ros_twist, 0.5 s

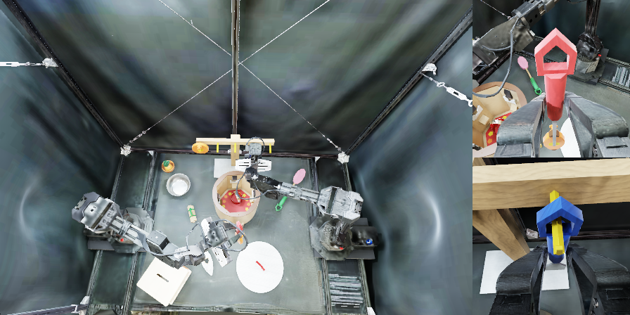R 318 -84 223, 83 1 -55, 1 -100 -1, 17. L -46 -31 389, 47 -80 -37, -87 -50 -1, 16. Camera -204 -17 1252, 44 0 -90, 3 -100 1

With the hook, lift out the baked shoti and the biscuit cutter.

right_twist: {linear: {x: -0.004, y: 0.000, z: -0.016}, angular: {x: 0.01, y: 0.01, z: 0.00}}
right_gripper: {position: 0.000}
left_twist: {linear: {x: 0.000, y: 0.000, z: 0.000}, angular: {x: 0.00, y: 0.00, z: 0.00}}
left_gripper: {position: 0.000}
